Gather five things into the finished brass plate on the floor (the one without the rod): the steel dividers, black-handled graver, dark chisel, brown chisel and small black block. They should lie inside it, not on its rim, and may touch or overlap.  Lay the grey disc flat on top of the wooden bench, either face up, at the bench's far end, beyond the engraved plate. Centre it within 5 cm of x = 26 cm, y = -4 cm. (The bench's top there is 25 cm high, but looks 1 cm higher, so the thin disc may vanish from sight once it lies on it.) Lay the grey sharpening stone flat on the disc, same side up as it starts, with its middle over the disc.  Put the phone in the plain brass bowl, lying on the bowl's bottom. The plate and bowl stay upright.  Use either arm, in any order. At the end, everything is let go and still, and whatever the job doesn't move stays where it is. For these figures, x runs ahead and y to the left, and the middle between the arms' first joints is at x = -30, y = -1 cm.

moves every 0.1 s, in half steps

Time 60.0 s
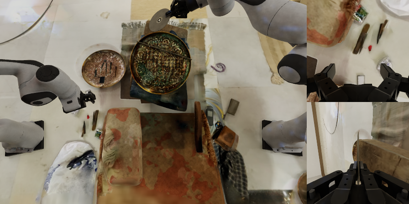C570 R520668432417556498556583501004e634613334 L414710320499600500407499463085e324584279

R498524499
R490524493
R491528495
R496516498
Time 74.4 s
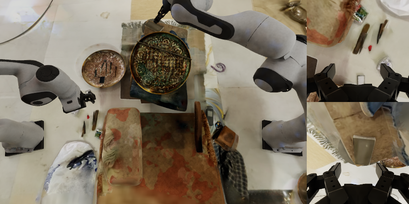C570 R509670432459588523453501412066e621629335 L414710320499600500407499463085e324584279

R569482490501484494500
R584514488504478493500
R602508487507466492486
R641496483503464490486
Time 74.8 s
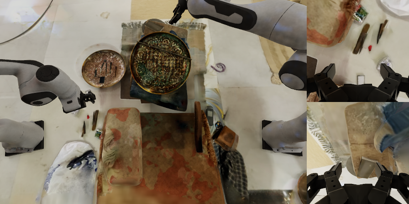C570 R532668429461590517474507404059e633610328 L414710320499600500407499463085e324584279

R643498480504464493488
R629512476505462491500
R621524465506460489500
R621522457507458488500
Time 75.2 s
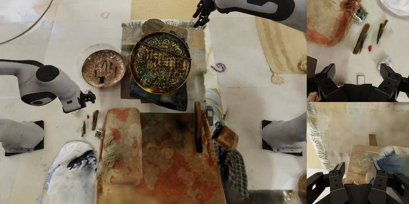C570 R559670423464593508504511401052e650596321 L414710320499600500407499463085e324584279

R610532432507456488500
R598540419506456489500
R574552406507458490500
R561556401507460490500
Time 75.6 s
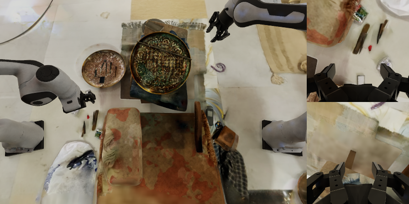C570 R578679405470595501538513408052e665588312 L414710320499600500407499463085e324584279

R543560391507462490500
R538562391507464490500
R535562394507464490500
R533560393506464489500
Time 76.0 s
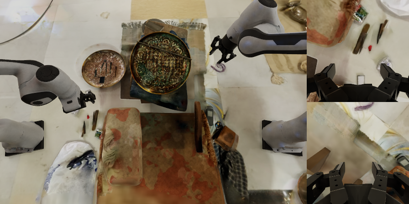C570 R586693381477597498563513424052e675585304 L414710320499600500407499463085e324584279

R533560393506466489500
R535560394507466492500
R531564392507464492500
R526564393507464492500
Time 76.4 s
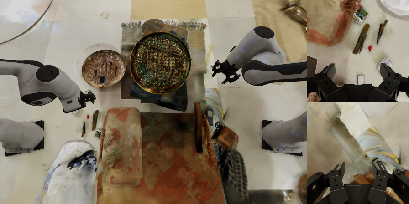C570 R592706357485599496583510445052e681584298 L414710320499600500407499463085e324584279

R515568397507464490500
R510574398507464490500
R501580402506464489500
R494584406505464491500
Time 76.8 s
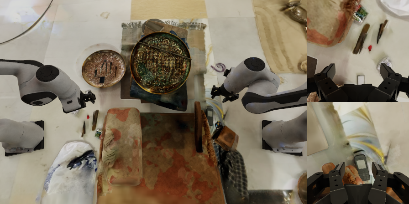C570 R595722334494600497595505471052e677584297 L414710320499600500407499463085e324584279

R486578417507466492500
R484574425506470494500
R485552448505480496500
R488536468502488496500
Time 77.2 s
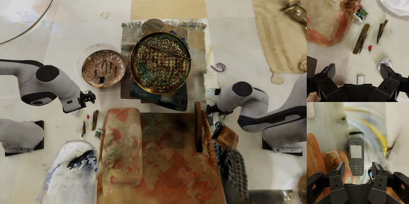C570 R593736320499600499599501489052e664586299 L414710320499600500407499463085e324584279

R493510492501494498500
R496502500
R495498504
R496498503
R498500504
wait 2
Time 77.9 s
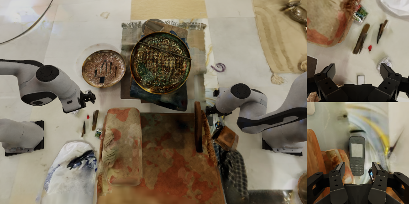C570 R592737319499600500600501492052e661586299 L414710320499600500407499463085e324584279

hold
hold
hold
R500508516
R502516530
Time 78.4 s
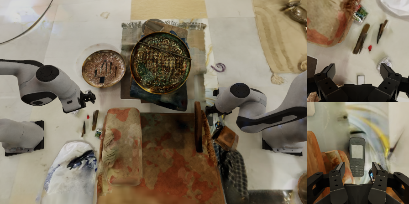C570 R592738321500600499600500492052e660587300 L414710320499600500407499463085e324584279

R502534551500502500500
R502544560502504501500
R500546538
R498540512
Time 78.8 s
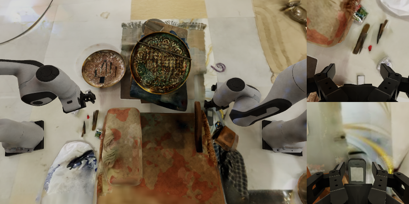C570 R593746331500600500599500490052e651590305 L414710320499600500407499463085e324584279

R496528491
R497524496
R499514502500500500460
R497506501500500500460
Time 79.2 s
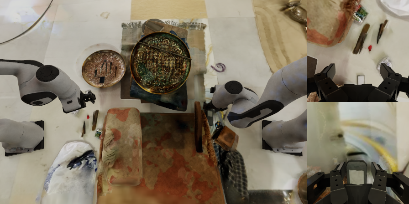C570 R593751330500600500600500490044e645593306 L414710320499600500407499463085e324584279

R496498498500500500460
R499498497500500500460
R501500498500500500462
R501500498500500500462
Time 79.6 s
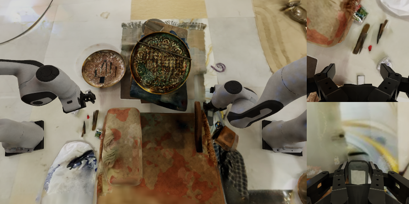C570 R592751330500600500600500490038e646593306 L414710320499600500407499463085e324584279

R501500498500500500462
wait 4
R508492511
R517484523
R515454522
R508430511
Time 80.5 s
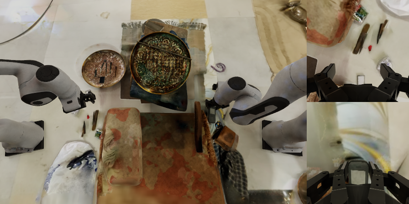C570 R595747333500600500599500490038e650591306 L414710320499600500407499463085e324584279

R496406473500498500490
R496398448500496500490
R493432408500494500490
R489468385498492499490
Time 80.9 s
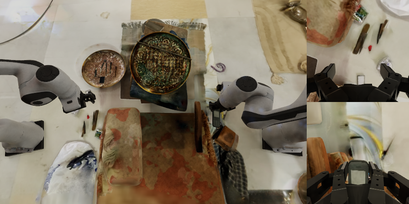C570 R593728319499600500600501494038e672584296 L414710320499600500407499463085e324584279

R486498370499490497490
R484496373500492500490
R492490375500492500490
R502492374498492499490
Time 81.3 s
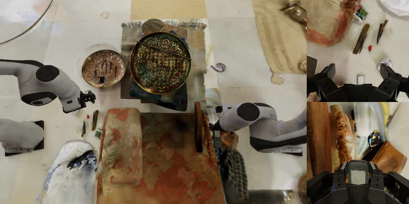C570 R592727292500600500600500502038e675584291 L414710320499600500407499463085e324584279

R516496374498492499490
R522496375499492502490
R538496380500492500490
R546496382500492500490
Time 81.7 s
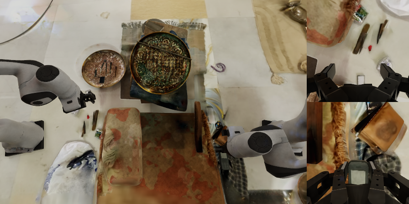C570 R598727266500600500600500509038e679584287 L414710320499600500407499463085e324584279

R560498389500492500490
R566498390499490502490
R578498399497490501490
R580498402498492499490
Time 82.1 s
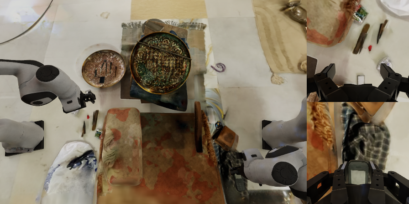C570 R613727243500600500599500516038e685584285 L414710320499600500407499463085e324584279

R589498412500492500490
R595498413500492500490
R604498425498492499490
R609498434498492499490
